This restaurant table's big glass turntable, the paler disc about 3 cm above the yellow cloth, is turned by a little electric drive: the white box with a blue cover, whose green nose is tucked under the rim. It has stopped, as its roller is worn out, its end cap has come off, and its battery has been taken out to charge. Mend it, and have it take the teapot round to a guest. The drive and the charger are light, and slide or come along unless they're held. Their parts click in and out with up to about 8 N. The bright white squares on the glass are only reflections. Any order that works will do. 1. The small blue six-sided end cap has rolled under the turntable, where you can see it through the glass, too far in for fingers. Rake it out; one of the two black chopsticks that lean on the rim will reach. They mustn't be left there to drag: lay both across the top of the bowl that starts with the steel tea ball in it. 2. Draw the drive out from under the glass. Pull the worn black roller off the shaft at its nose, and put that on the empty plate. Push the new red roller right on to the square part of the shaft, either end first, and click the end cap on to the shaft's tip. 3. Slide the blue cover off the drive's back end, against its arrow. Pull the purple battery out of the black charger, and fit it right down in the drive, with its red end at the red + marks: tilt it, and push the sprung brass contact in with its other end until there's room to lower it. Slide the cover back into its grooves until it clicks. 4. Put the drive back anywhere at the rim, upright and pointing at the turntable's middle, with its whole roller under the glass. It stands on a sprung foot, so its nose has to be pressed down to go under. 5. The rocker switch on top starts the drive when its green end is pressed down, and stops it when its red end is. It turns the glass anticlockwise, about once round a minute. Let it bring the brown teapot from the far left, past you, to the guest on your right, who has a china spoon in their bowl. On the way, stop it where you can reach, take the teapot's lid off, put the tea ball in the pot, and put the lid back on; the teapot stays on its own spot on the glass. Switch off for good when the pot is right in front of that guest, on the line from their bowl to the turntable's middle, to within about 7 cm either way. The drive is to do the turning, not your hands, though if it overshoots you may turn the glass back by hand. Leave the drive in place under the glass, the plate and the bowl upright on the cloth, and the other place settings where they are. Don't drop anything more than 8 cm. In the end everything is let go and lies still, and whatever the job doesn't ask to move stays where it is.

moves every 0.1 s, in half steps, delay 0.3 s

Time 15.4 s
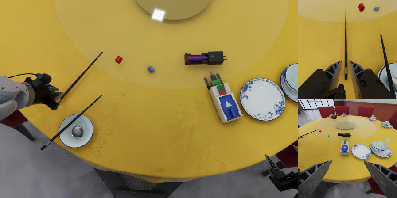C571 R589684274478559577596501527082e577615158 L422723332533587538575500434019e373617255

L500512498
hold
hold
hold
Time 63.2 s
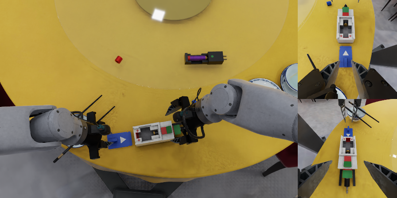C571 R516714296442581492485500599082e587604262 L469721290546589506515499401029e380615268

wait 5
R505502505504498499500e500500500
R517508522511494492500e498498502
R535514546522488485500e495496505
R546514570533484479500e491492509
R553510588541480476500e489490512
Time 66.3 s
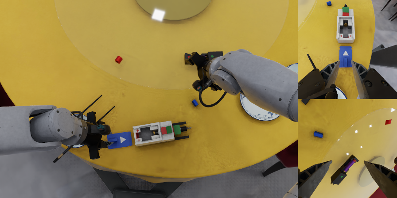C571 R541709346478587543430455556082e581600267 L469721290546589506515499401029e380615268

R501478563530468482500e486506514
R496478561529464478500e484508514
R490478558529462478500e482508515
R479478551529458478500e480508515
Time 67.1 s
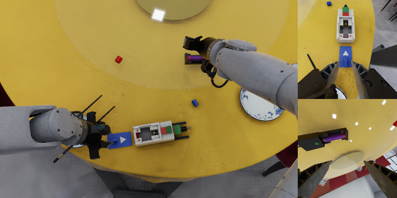C571 R540701369473571565405468496082e575602272 L469721290546589506515499401029e380615268

R467502511516448471500e478510515
R470510504512448470500e478512513
R475518495510448468500e478512513
R481522491508450469500e478512513
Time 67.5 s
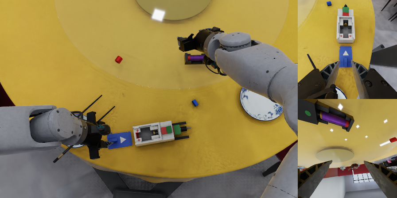C571 R534699374463568564410491457082e571604275 L469721290546589506515499401029e380615268

R488528484504452467500e477512511
R495530480501454465500e479512511
R505532479499456466500e479510511
R511530480497460466500e479512511
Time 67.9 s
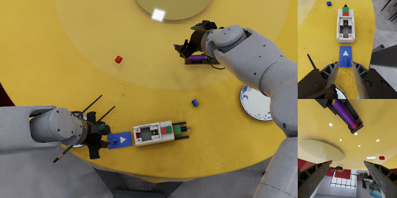C571 R530702373457573553433514427082e567606278 L469721290546589506515499401029e380615268

R520530481495462466500e481512509
R522526483494466469500e481512509
R526524486494472471500e483510506
R526520486496476474500e485508506
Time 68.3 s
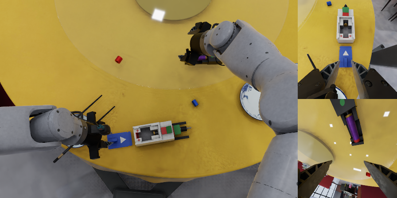C571 R532709368463584539464526410082e563608279 L469721290546589506515499401029e380615268

R527516488495478477500e487506506
R527514490495482478500e488506504
R522508495498486484500e490506503
R513508494496490488500e494504503
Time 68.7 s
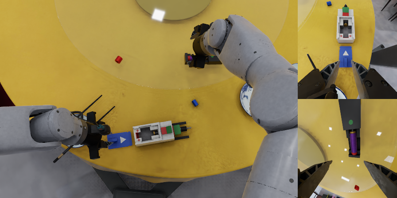C571 R538713365474592530489528405082e560610281 L469721290546589506515499401029e380615268

R510504497497496492500e494504503
Re496502501
hold
hold
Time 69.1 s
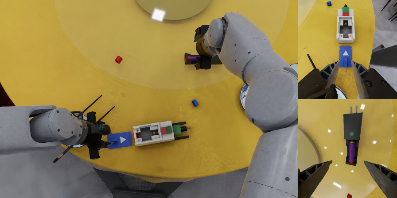C571 R542715364482595526500526403082e559611281 L469721290546589506515499401029e380615268

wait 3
L503502508e503502504
L510506527504498499500e510506513
L522512554508498497500e521514523
L537514578509498493500e533520534
L554514599511496490500e546528542
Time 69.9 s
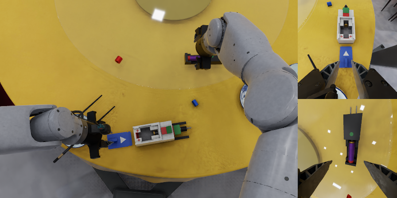C571 R542715364483595525501526403082e559611281 L469721291546589506515500401029e381616269

L572512613514494486500e557536545
L591506621514492482500e567544545
L604498623513490478500e575550542
L618488623512488472500e582554537
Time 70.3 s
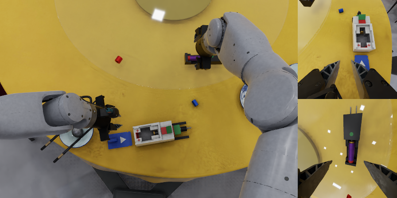C571 R542715364483595525501526403082e558611281 L478723308551585514518506402029e388620275

L621484614510486470500e587556530
L621480604508484469500e590558522
L616478591506482469500e588556512
L602480577504480469500e583554505
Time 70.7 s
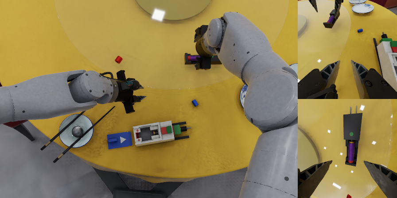C571 R542715364483595525501526403082e558611281 L499721333563573526527511404029e403629283

L588482565500480472500e578548497
L570488551499482476500e570542494
L556492539499484478500e557532492
L538498525498488484500e543524492
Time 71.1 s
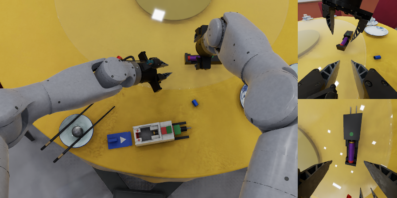C571 R542715364483595525501526403082e558611281 L521716352573557538541508409029e419639285

L520502513497494492500e525516494
L509502505e512508496
hold
L500504498
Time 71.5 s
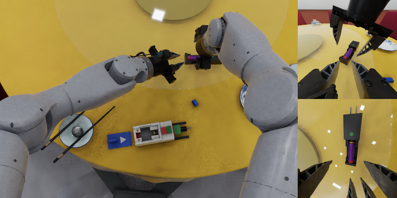C571 R542715364483595525501526403082e558611281 L530714359576548544550501413029e429645284

hold
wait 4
R500500500500500500460 L507502505500500500470
R500500500500500500460 L511504509500500500470
R500500500500500500460 L514502510500500498483
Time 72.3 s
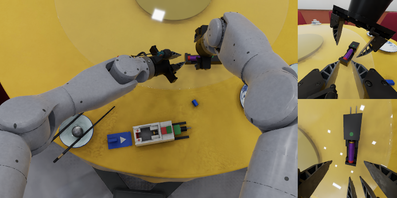C571 R542715364483595525501526403082e558611281 L531714359576547544550500414029e431646284

R500500500500500500476 L509502507
R500500500500500500488 L507502507
L509502507
L509502509
